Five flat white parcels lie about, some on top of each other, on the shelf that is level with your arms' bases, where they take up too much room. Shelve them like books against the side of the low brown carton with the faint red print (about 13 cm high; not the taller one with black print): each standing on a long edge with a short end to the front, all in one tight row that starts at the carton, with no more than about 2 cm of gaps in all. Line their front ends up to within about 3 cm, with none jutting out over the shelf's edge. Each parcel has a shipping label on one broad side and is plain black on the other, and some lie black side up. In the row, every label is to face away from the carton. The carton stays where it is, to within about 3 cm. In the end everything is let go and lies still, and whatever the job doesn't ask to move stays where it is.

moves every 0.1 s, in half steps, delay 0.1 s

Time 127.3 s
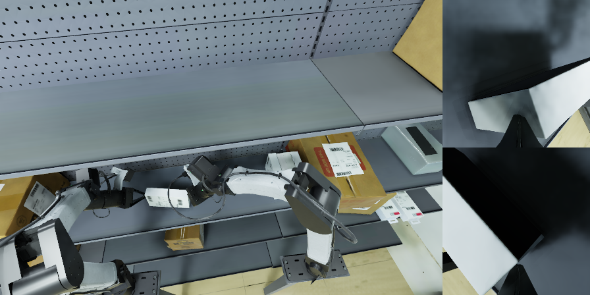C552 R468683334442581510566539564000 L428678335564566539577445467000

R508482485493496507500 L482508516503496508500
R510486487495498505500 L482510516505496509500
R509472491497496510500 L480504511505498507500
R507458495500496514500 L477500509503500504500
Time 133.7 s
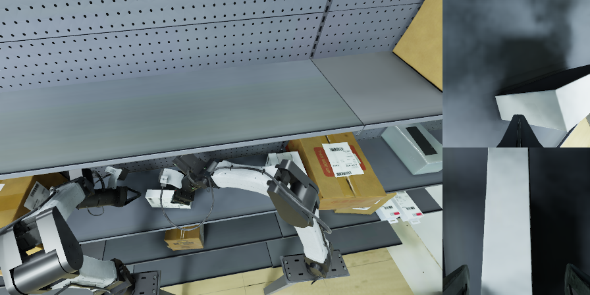C552 R454679336435576504505500600068 L421680337562568539578447468000

R497516494497502496500
R501516494497502496500
R501516494497502496500
R501516492497502496500
R501516494497502496500
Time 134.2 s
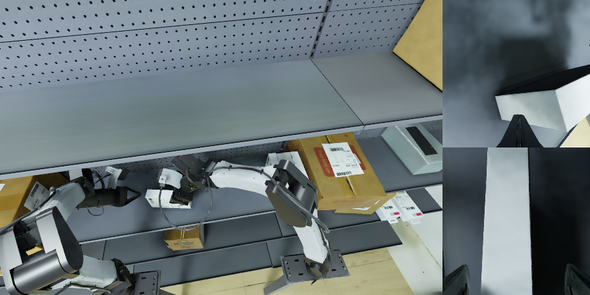C552 R453679336435576504506500600068 L421679337562568539578447468000

R501516494
R503512496
R502506498
hold
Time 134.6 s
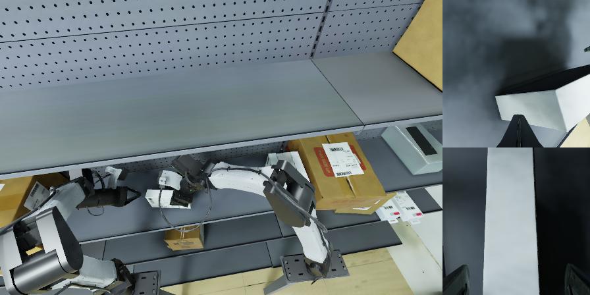C552 R453681335437578503507501600068 L421679337562567539578447468000

hold
R500500500500498500460 L492492501
R500500500500498500460 L486482500
R500500500500498500460 L471472494511502510500
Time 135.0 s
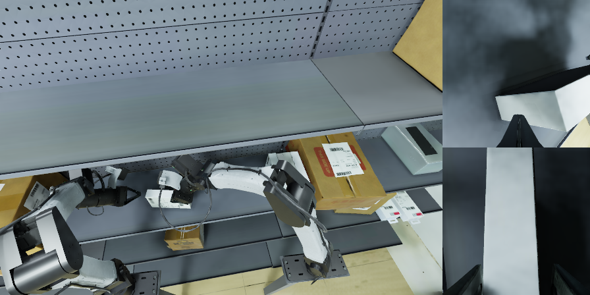C552 R453681335437578503507501600040 L421679338562567540578447468000

R500500500500498500469 L460470485520504517500
R500500498500498500475 L455470474527506524500
R500500498500500500475 L455468472532508531500
R500488498500500500475 L456474470534510533500
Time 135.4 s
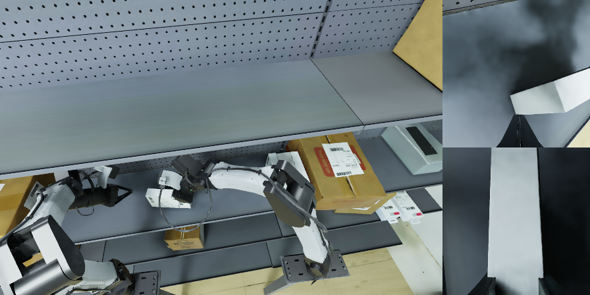C552 R453681336437578504507501600025 L414672337556567549583458463000

R500476498 L458478468534510535500
R510464501500504500490 L458486466532510535500
R520450505500510500490 L460488466532512533500
R547452512504522501490 L469492472527512528500
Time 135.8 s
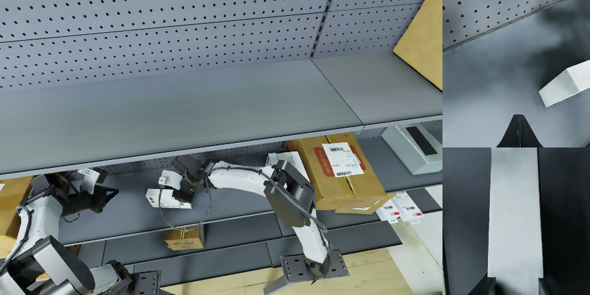C552 R454681335438579503507502600025 L406665333544565562588483456000

R576454518506536501490 L479496477521512521500
R568458517508534503490 L494504483513510512500
R569460527509538505490 L504512488505508505500
R569464540511544506490 L507516491
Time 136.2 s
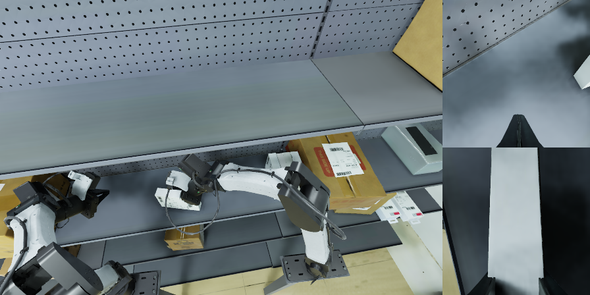C552 R463680334443581509518502598026 L401662331538562568588499452000

R562466537511538508490 L507516491
R569464540513542506490 L507516491
R573466542513546506490 L507516491
R562466537513540508490 L505514493
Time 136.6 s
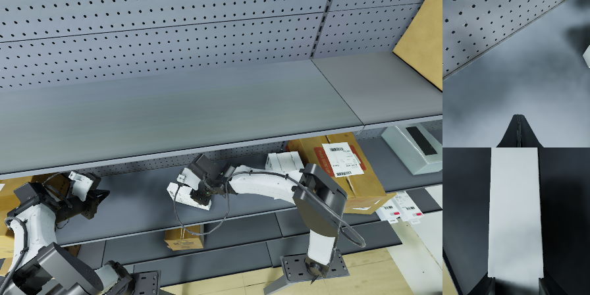C552 R473680336447583519533500594026 L401663331539562568587500450000

R571466540513544506490 L503508496
R577468541515546506490 L500506498
R566468537513540508490 L500504498
R574470538513544506490
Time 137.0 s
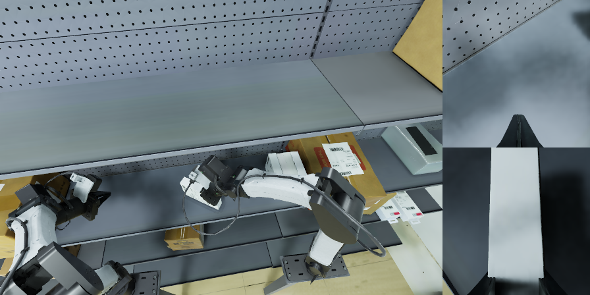C552 R484679338453583530549497587026 L402664330540562567586499450000

R579472541515546506490
R568472533513540506490
R578472537516544504490
R582474537516546504490
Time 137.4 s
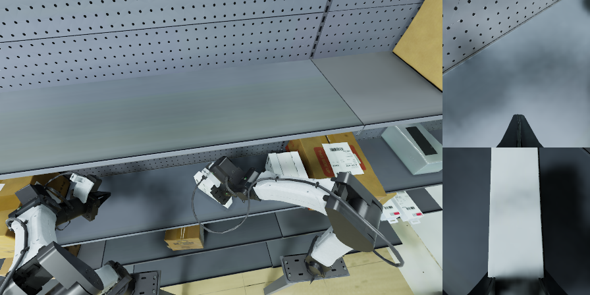C552 R494679341460583539564494577026 L402664330540562567586499450000

R573476530514540504490
R580474533514544504490
R584474534514546504490
R577476528514540502490
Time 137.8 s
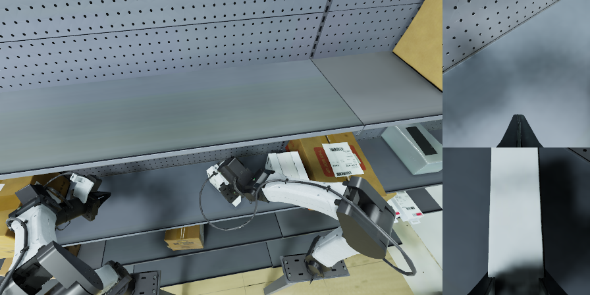C552 R504679344469582547576492564026 L402664330540562567586499450000

R583478529514544502490
R589478530516546500490
R579480527514540502490
R587480528514544500490
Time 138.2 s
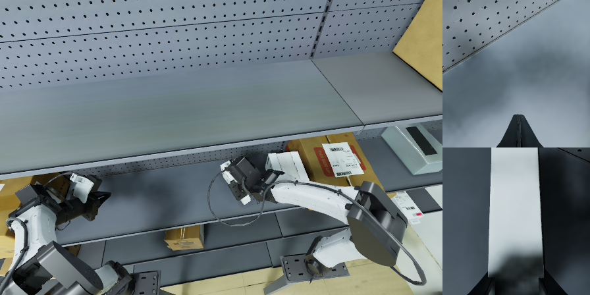C552 R515679347479582554586489549026 L402664330540562567586499450000

R591480528516546500490
R580482523514540500490
R588482524514542498490
R586480524514542498490
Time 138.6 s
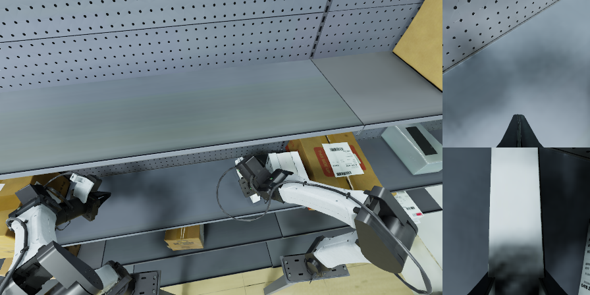C552 R527679350491581558594487532026 L402664330540562567586499450000

R582480523514540498490
R578484519514534498490
R569486515514526498490
R563488512514520498490
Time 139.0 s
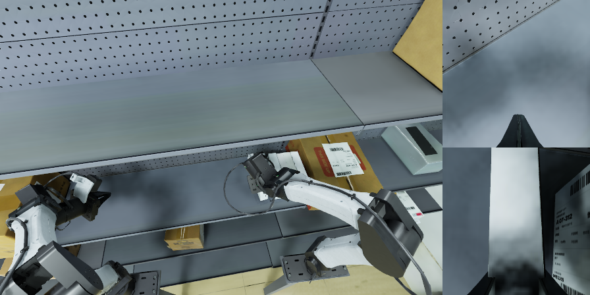C552 R536679352500581559597486519026 L402664330540562567586499450000

R545482512514516500490
R539484513514510500490
R535486513514508500490
R533486512514506500490
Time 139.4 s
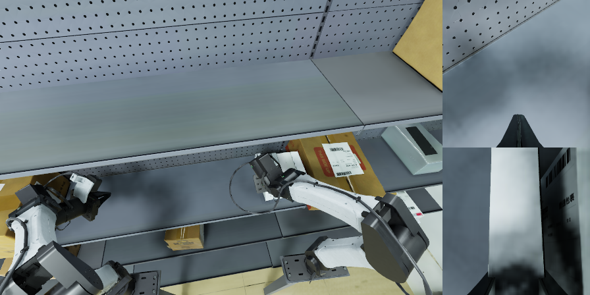C552 R542680352504580560598485513026 L402664330540562567586499450000

R525490509512504500490
R519496509510504499490
R515498508510504499490
R515500508510504499490
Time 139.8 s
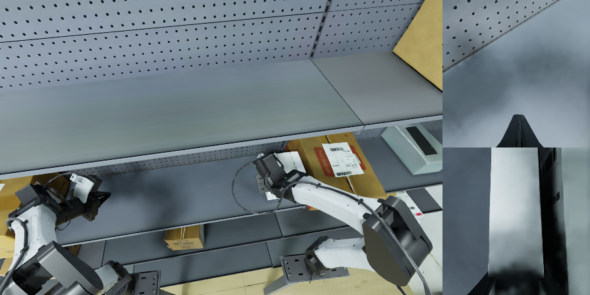C552 R544681353504579561598485512026 L402664330540562567586499450000

R515502506508504499490
R515502506508504499490
R516500504506504497490
R516498504506504497490
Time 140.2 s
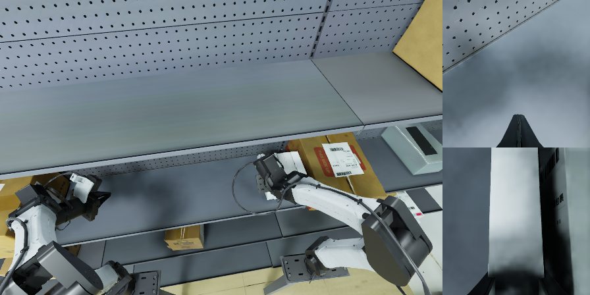C552 R543681353504578562598486512026 L402664330540562567586499450000

R518498504506504497490
R518498504506504497490
R516498504506504497490
R516498502504504497490
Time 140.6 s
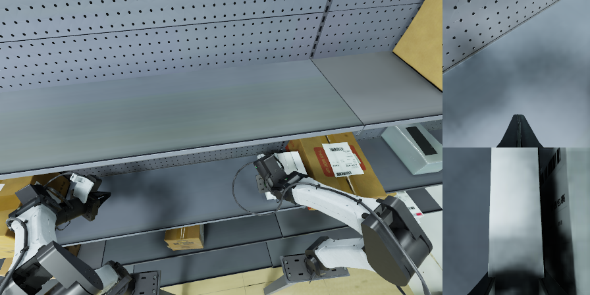C552 R543681353503578563598486512026 L402664330540562567586499450000

R516498500504504497490
R514498500503504496490
R512498500
R510498501
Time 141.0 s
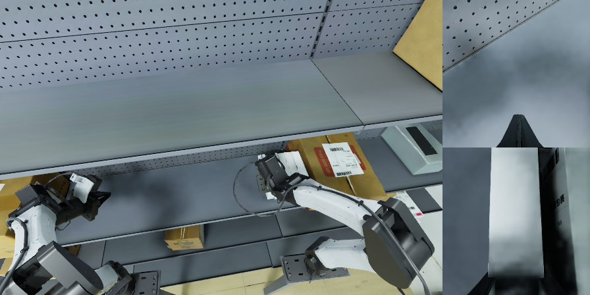C552 R544681353503577564598487511026 L402664330540562567586499450000

R510498501
R508498501
R508498501
R506498499
R506498501
R506498501
R506498501
R506498501
R504498501
R504498501
R504498501
R504498501
R502498500
R502498500
R502498502502500498515
R502498500502500498515
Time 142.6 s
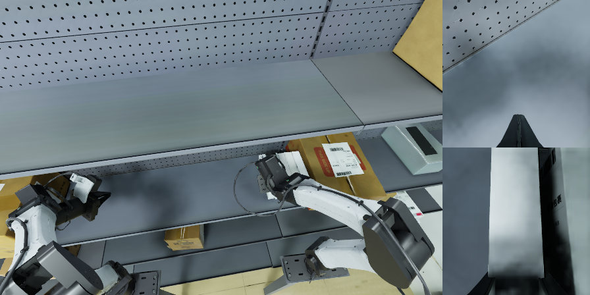C552 R545681353504577564598486510026 L402664330540562567586499450000

R502498502502500498513
R494502497
R488504496497498508500
R486504496497496508500
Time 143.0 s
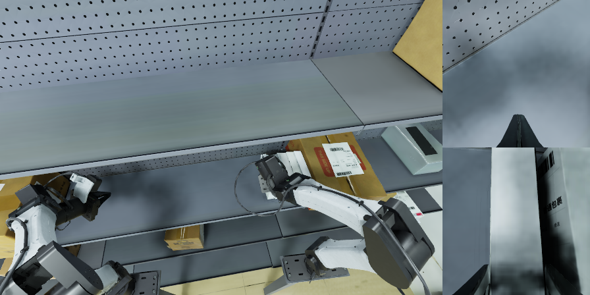C552 R547681354509575565598481509039 L402664330540562567586499450000

R484496496497496508500
R484488496497496508500
R480462495497498508500
R476438497497498508500
R486418486498496512500
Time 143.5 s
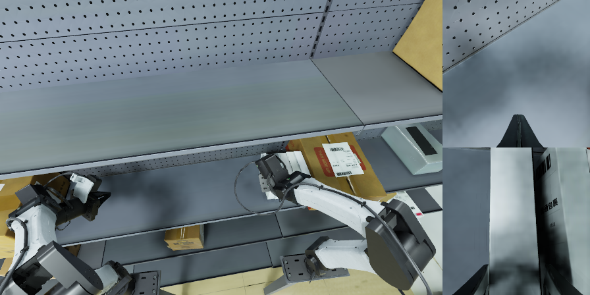C552 R547678354510576564598480509039 L402664330540562567586499450000

R498414471500496516500
R519438452499496522500
R525466447497494524500
R521490448493492523500
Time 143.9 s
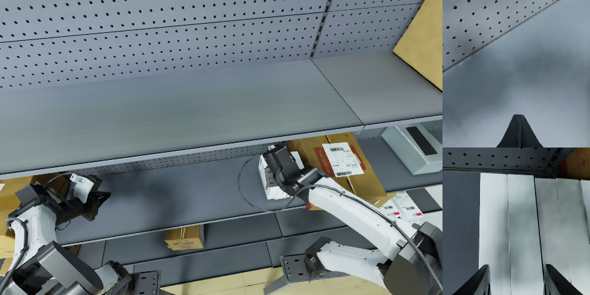C552 R551663351508573568599484506039 L402664330540562567586499450000

R510508453491488521500
R497516461489486519500
R490512470491486519500
R485510478494486517500
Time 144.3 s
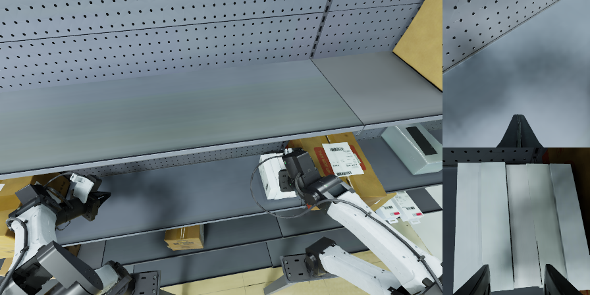C552 R559661344505574567599490504039 L402664330540562567586499450000

R480508481494486517500
R480508483496486518500
R480508485496486516500
R480508487498486516500
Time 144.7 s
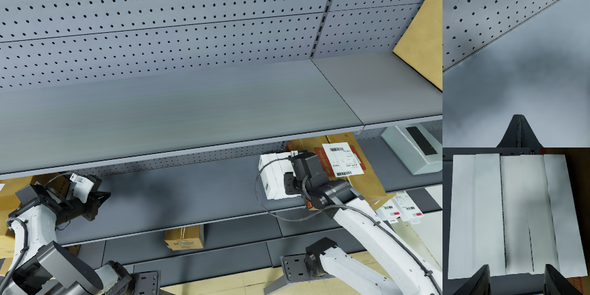C552 R561660341503575567600493504039 L402664330540562567586499450000

R480506487498486516500
R475506493498486516500
R470506496496486514500
R466508499496486514500
